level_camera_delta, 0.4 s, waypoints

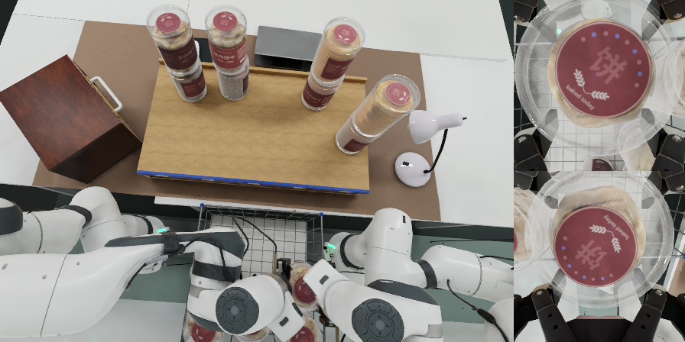R 206 750 -129, 2 100 -3, 7 3 100, 82. L 124 761 -124, 41 91 -4, -8 -1 -100, 83. Camera 970, 4 96 27, 100 -4 0

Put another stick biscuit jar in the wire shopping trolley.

R492539506503501515490 L528529505500499495490
